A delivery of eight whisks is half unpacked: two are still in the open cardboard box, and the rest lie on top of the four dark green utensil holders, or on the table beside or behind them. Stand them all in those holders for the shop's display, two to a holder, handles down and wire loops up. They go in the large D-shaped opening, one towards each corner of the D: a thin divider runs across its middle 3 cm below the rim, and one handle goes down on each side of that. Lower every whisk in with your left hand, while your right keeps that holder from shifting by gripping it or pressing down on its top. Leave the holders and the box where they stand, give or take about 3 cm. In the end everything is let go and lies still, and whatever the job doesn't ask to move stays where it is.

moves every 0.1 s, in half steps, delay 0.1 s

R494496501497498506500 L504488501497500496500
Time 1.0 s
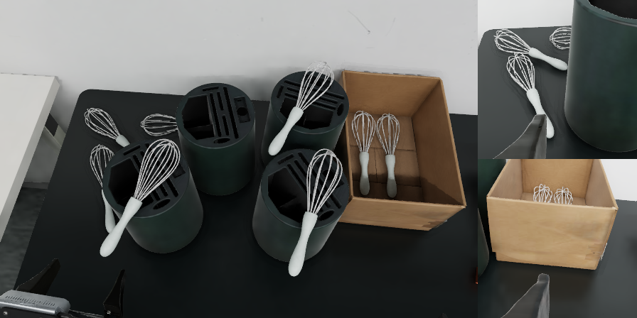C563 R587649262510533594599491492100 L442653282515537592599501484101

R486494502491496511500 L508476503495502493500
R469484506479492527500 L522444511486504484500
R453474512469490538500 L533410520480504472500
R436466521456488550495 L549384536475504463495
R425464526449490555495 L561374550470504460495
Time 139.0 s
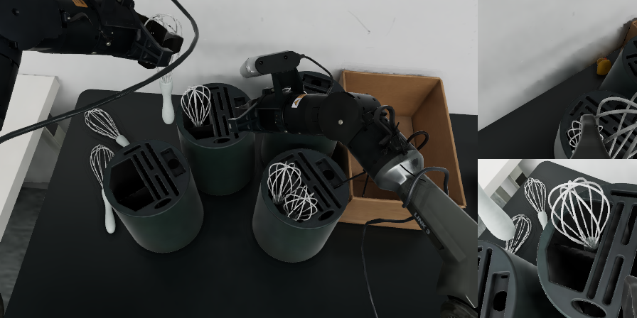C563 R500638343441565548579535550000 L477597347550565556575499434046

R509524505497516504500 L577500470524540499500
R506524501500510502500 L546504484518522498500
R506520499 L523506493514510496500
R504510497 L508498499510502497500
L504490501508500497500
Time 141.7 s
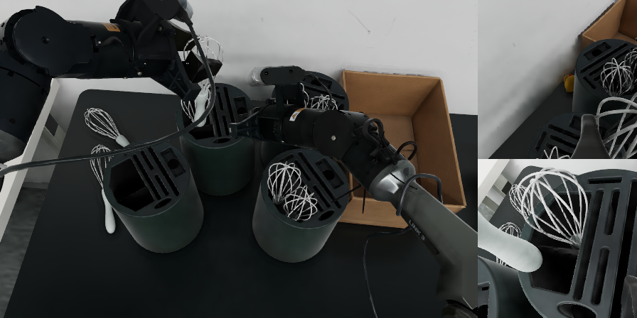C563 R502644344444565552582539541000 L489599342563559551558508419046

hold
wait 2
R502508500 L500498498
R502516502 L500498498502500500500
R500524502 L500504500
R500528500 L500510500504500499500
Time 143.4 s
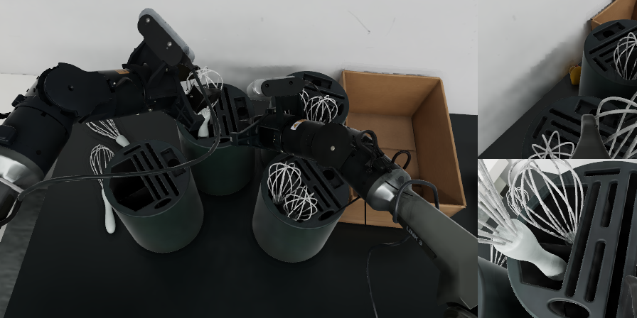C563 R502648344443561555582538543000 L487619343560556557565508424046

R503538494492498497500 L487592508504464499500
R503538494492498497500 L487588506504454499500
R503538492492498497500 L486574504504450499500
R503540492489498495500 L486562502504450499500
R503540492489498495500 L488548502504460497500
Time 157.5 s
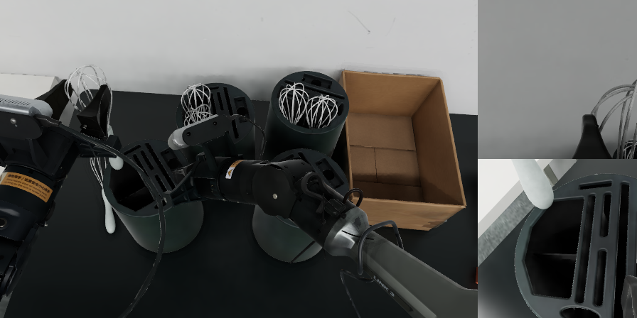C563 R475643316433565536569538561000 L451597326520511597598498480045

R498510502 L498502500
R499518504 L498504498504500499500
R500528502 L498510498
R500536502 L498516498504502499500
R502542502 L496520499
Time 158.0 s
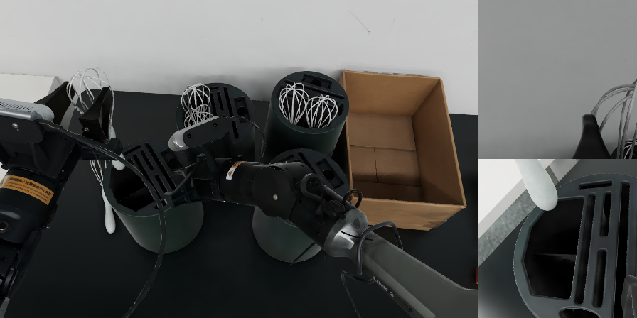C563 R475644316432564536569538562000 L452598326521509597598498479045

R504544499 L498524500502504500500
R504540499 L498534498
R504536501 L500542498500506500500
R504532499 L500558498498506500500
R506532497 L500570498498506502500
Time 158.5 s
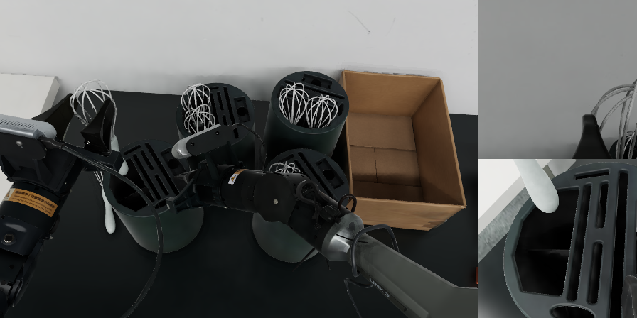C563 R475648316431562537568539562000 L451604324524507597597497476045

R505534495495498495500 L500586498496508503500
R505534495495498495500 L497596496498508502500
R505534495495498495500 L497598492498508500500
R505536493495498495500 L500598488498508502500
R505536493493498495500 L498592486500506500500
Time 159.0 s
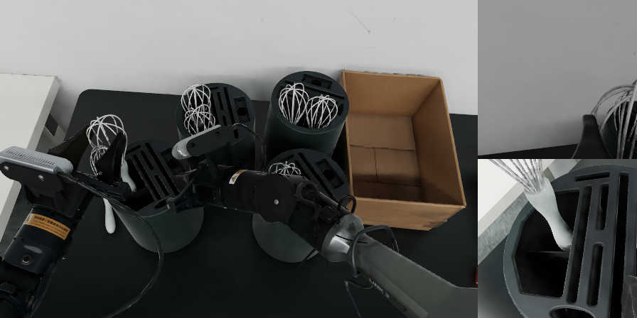C563 R475648316431561538568538563000 L451621322529508595596496471045

R507538493493498493500 L498584488500506500500
R507538493493498493500 L495570491
R507538493493498493500 L495562495
R507540493493498493500 L495552495
R507540493493498493500 L496544497
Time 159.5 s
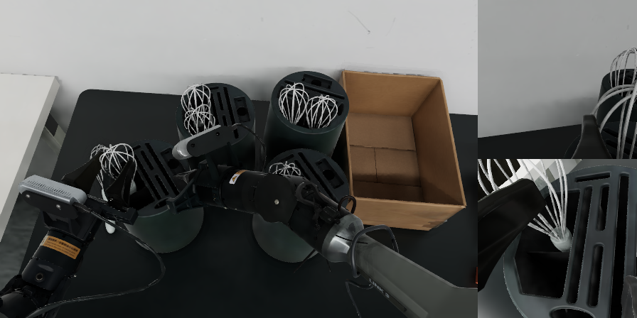C563 R475648316430561538568538563000 L451636320533507594594497467045

R507542493493498493500 L496536497496500501500
R507542493493498493500 L496534499492500501500
R507542491493498493500 L496530499492500501500
R507544491493498493500 L498530498492500501500
R507544491493498493500 L499528496492500501519
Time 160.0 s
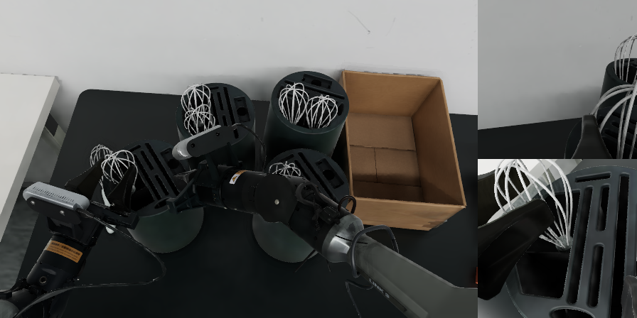C563 R475648316430561538568538563000 L451639320533508594595496468045

R507546491491498493500 L501526496492502501519
R505530493491498493500 L499524496492502501510
R503514496491498493500 L499522496492500501500
R501486496491498493500 L501520496494500501500
R500456498493498493500 L503520496494502501500
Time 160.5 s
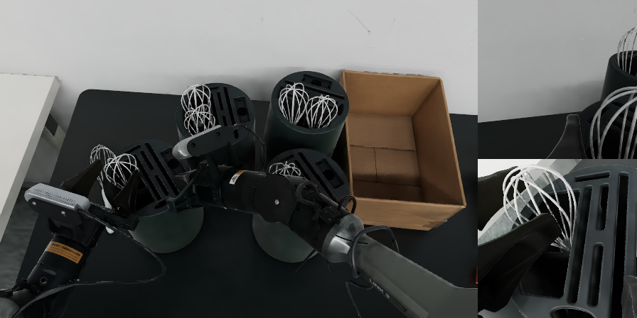C563 R475648316431562537568539562000 L450641319532509594595496468063

R500462500 L502518498
R502478502 L502516498
R504492499 L502514498
R502494500 L502514498
R502494500 L502514498
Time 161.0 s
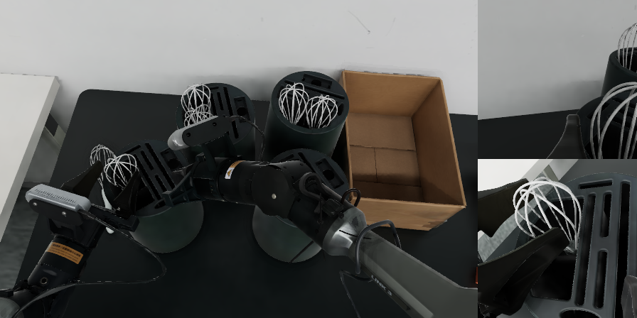C563 R475644316432564535569539561000 L450642319532510594595496468063

R502494500 L502514498
R502494500 L502512498
R502494502 L502512498
R502494502 L504514497
R502494500 L504514497
R500494500 L504512497
R500494500 L502512498
R502494502 L502512498
R502492502 L504506497
R502490500 L506500497496504499500
R500482500 L505480493496504499500
R500474500 L507462489496506497500
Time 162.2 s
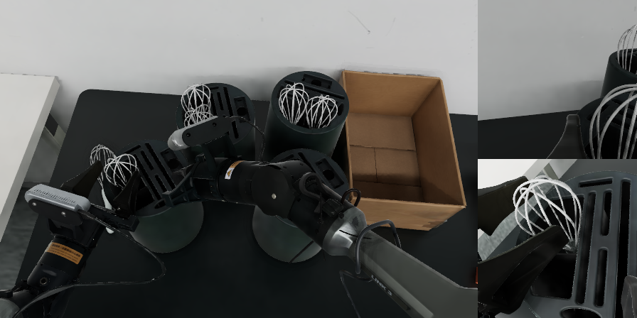C563 R475644316432565535569539561000 L450641319532510594595495468063

R502466500 L486434484499496494500
R504462499500500502500 L467416478501486492500
R504466499499500504500 L434408470507470477500
R502472500495500505500 L411408465512456466500
R502480502493502507500 L397428465512450454500
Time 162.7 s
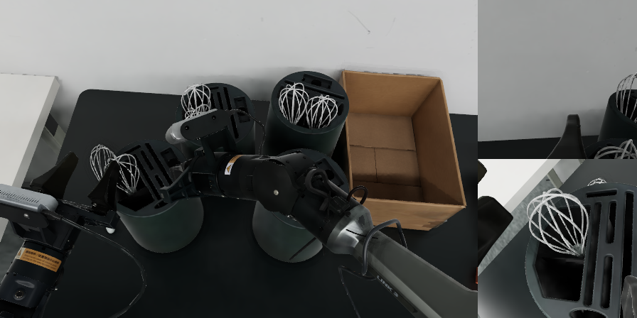C563 R474639315432564535569539561000 L445623314525501597596489476063

R504484503489504510500 L387444469509448446500
R504488503485506512500 L397496501483454450500
R504488503484504514500 L413538530458462455500
R503490504484504514500 L432572553440470461500
R503492504484504514500 L446596564431474463500
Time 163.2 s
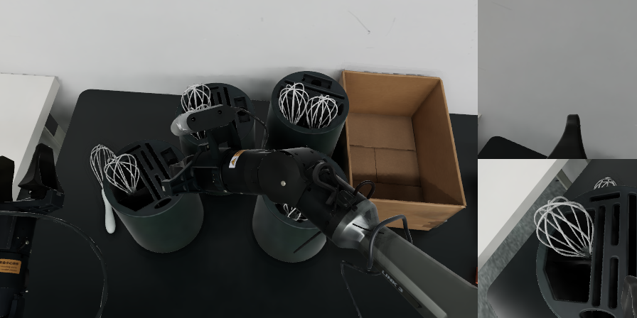C563 R475637315429563532567548556000 L425615313492503600591460508063

R503496504484504514500 L463614569425480466506
R503500504484504514500 L479618569423486470506
R503506504483504512500 L493622568421496482500
R502512502483502512500 L502626564420504490500
R504518501481502511500 L509624555419514501500
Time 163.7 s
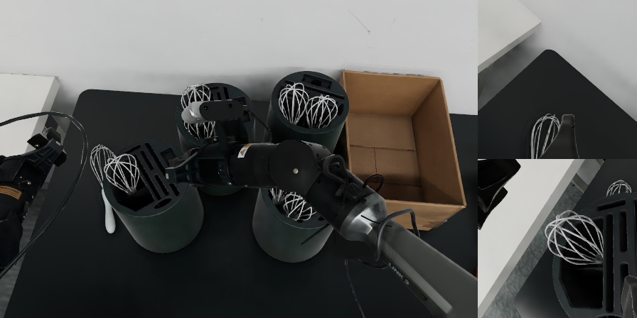C563 R475634316423557529563560548000 L418637328486553583579455542069

R504520501481502511500 L510624547420522507500
R502524502481502511500 L513622539423530510500
R502526502481502511500 L514622532425536512500
R502532502483500508500 L518616526433538511500
R502536502487500506500 L519610520439540508500
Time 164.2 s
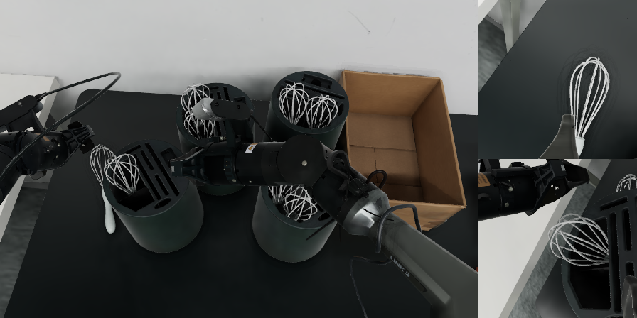C563 R475636316419553525559570540000 L419661339493587548588483544069

R502540500490500503500 L518594514448536505500
R502540500492500501500 L517580508456532502500
R502534502 L514558502468524500500
R503526506 L512540498476516501500
R505520505 L507524495484510500500
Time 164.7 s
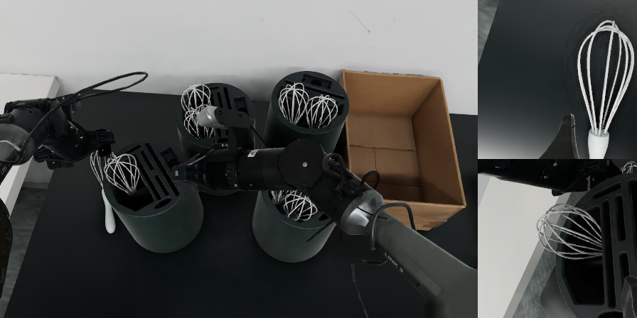C563 R474641315418553522557573537000 L422677343499598521596496526069

R505516505 L505516493490506499500
R505514505 L503512490492504501500
R505512505 L503510490492502499500
R505512507 L503510490494502499500
R503512506 L503510492494502499500
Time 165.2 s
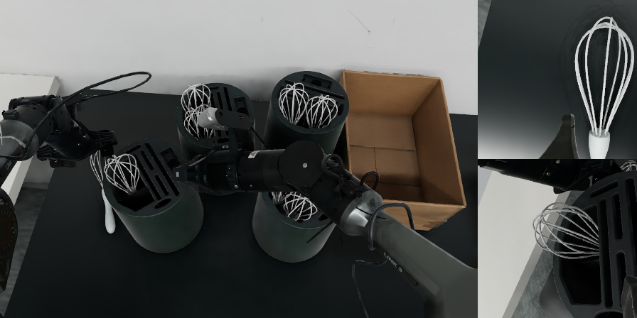C563 R475641316418553523557573537000 L423678343499598520597496525069

R503510504 L503510492494502501500
R503508504 L501510492494500501500
R503508504 L501510492494500501500
R503508504 L501510492494502501500
R503508504 L501510492494502501500
R503508504 L501510492494502501500
R503508504 L501510492494502501500
R500508502 L501510492494500501500
R500504500 L501510492494500501500
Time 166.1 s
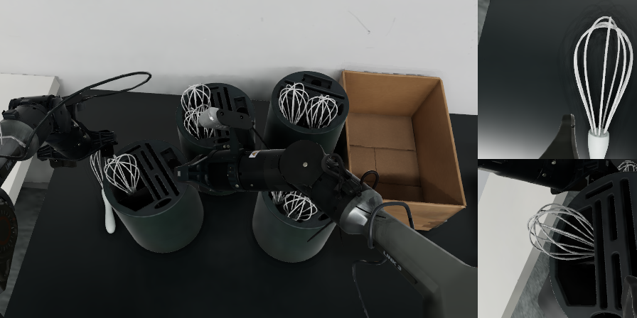C563 R475642316418553523558573536000 L423678343499598520597496525069

L501510492494500501500
L501510492494502501500
L501510492494500501500
L498510500490502501500
L493512511488502502500
L470490534491500505500
L445468556493498511500
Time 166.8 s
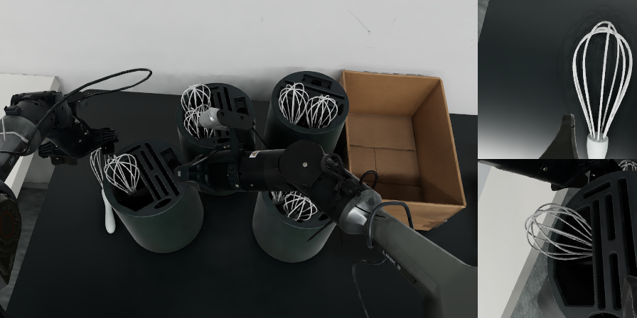C563 R475643316418553523558573536000 L423678346500598518597496524069

L452424567505494505500
L462392566516490496500
L490460530497494494500
L514540496477500493500
L522620469461504493500
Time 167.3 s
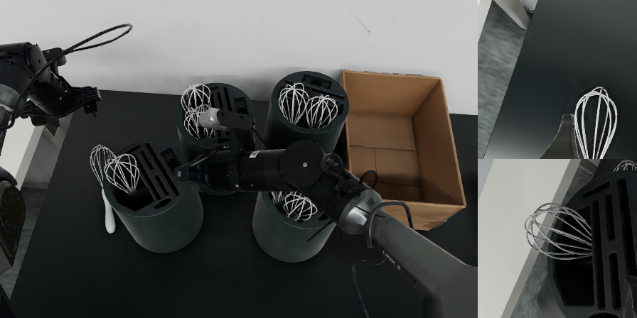C563 R475643316418553523558573536000 L416665359498597523596496527069

L526658456455506494500
L523644461461506495500
L518624465469504496500
L511592474477502497500
L506566485486502498500
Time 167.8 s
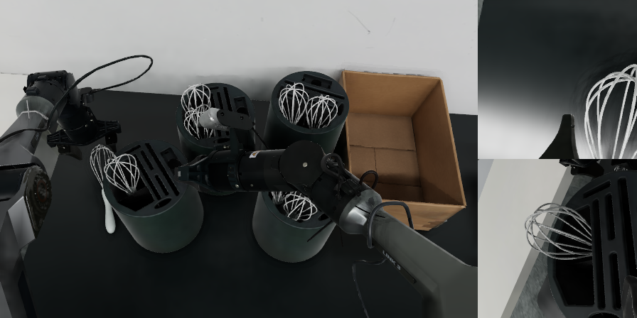C563 R475643316418553523558573536000 L420692353501600499597499526069

L503540494492502499500
L504524497
L504512501
L502508502
L502506500498502500495
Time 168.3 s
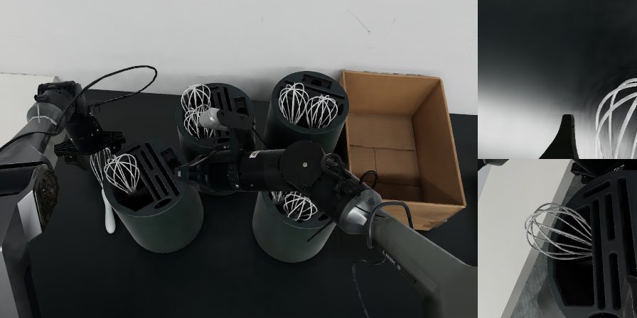C563 R475643316418553523558573536000 L420698351502600495597500526069

L502506500498502500495
L502506500498502500490
L502506498498502500490
L502506498498502500490
L502506498498502500490
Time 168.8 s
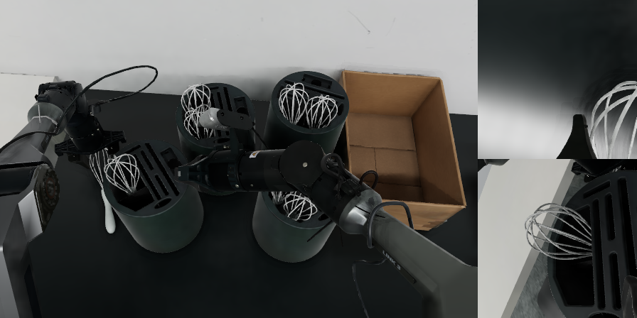C563 R475643316418553523558573536000 L420698351502600495597500525055

L501506496498500500490
L501506496498500500490
L501506496498500500490
L501506496498502500495
L501506496498502500495
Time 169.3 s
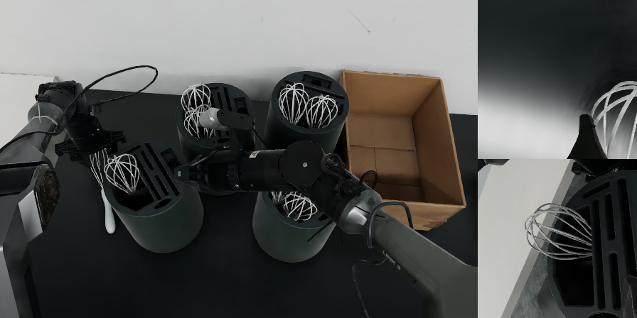C563 R475643316418553523558573536000 L420698351502600495597500525049

L501506496498502500495
L502506498498500500505
L502506498
L502504498
L499506496
L499506496
L502506498
L502506498
L499506496
L499506496
L502506498
L502506498
L500506498
L501498496
L502490498500502500500
L504454497506504499500
L508418499510506499500
L520374501522518499500
L531346504532528498500
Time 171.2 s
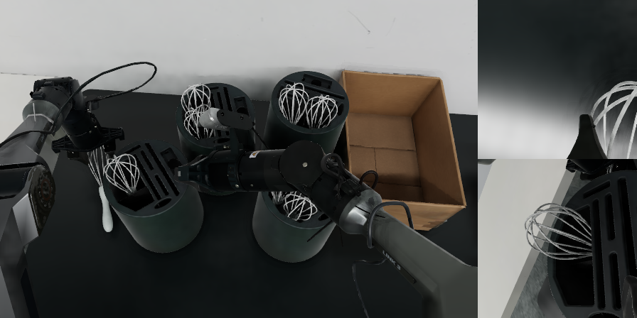C563 R475643316418553523558573536000 L421691351502600499597499523049

L542334498540536497500
L546332498544540496500
L548336496550540499500
L550338495553540501500
L552338493557540503500
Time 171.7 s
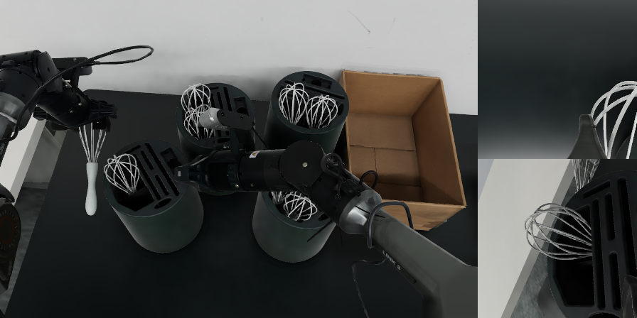C563 R475643316418553523558573536000 L429658352507596527600494497049

L554336493559538504500
L555336489563536504500
L556334484565534504500
L558336478567530501500
L559336472569526501500
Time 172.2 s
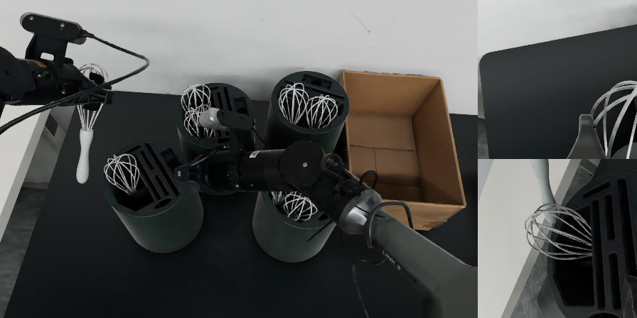C563 R475643316418553523558573536000 L440624350517577562595503470049

L560338464568520497500
L559340456567518491500
L562352435561512476500
L564366419556508462500
L564412393538508451500
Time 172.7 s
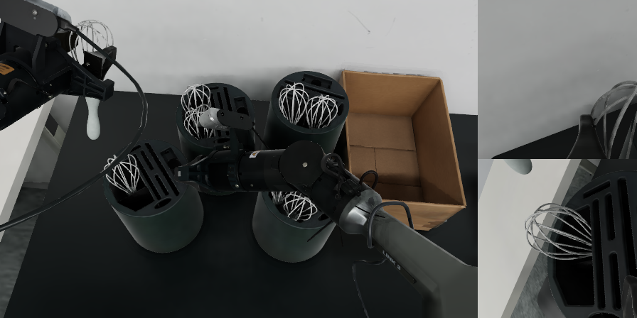C563 R475643316418553523558573536000 L455590339533536587591512461049

L560454373525508446500
L544510375515510474500
L529546385512510500500
L513562418510506515500
L504566441511502519500
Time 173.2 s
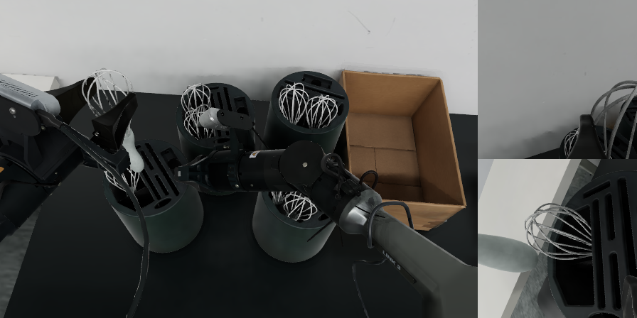C563 R475643316418553523558573536000 L464592315543520588589504455049

L500546470508498513500
L496528486507496505500
L495508495
L496498499
L500494498
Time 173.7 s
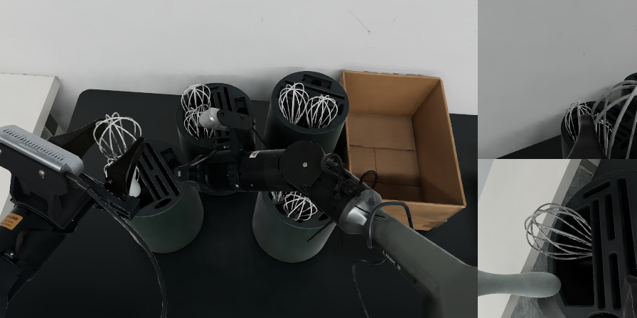C563 R475643316418553523558573536000 L464600311541520589589510456049

L500494498
L500494498
L500494498
L500494498
L500494498
L500494498
L500494498
L500494498
L500494498
L500496498
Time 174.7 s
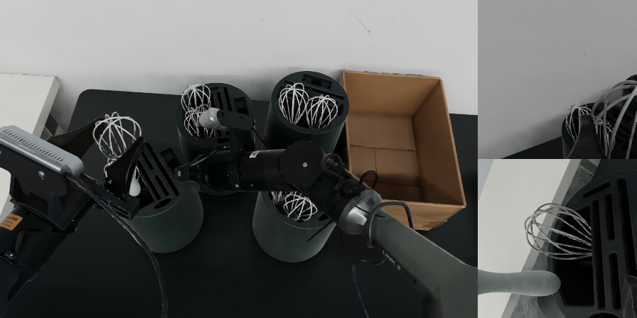C563 R475643316418553523558573536000 L464599311541519589589510456049

hold
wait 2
R500510502 L500500500498500500500
R503520504 L502502500
R502528502 L500508502
R503534504 L501510504498500502500
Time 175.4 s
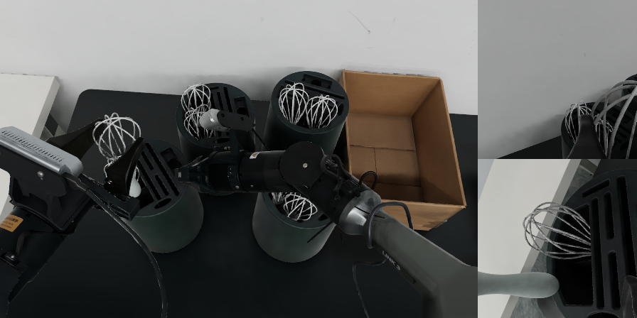C563 R475644316418553523557574536000 L464599310541519589590510457049

R504538503 L499520506498496502500
R504540501 L497528506498494500500
R506534501 L495540507498490500500
R506532501 L493546505498488502500
R506532501 L489560508498482502500
